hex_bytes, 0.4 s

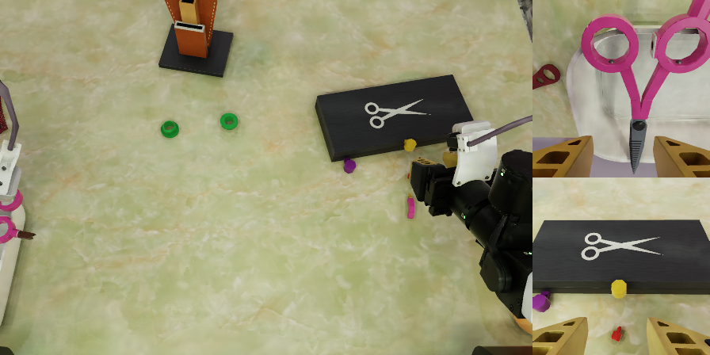R 276 618 318, -18 52 84, 98 0 21, 38. L -392 583 246, -17 99 0, 1 0 -100, 38. Camera 707, 3 91 42, 100 -4 0

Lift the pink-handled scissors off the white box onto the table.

8008008008008008009558028128187FA803800982
